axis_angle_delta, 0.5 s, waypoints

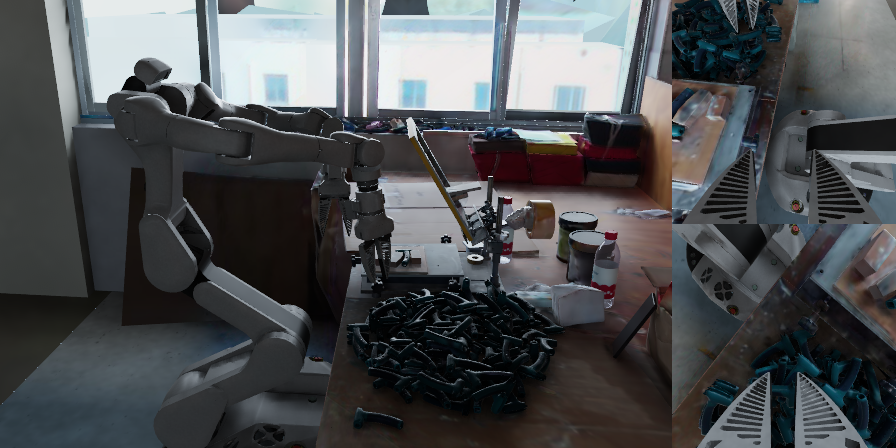R 370 -173 93, 14 -4 -99, 77 64 8, 31. L 224 129 97, 8 -54 -84, -99 -15 0, 73. Base. Camera 417 -1743 809, -10 93 -34, 99 10 0

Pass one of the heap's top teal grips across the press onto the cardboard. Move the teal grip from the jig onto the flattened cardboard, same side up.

right position: 0.0 0.0 0.0; gripper: 3.3
left position: 0.0 0.0 0.0; rotation: 0.32 0.48 0.81 0.1; gripper: 7.2
base: 2.6 0.1 0.0
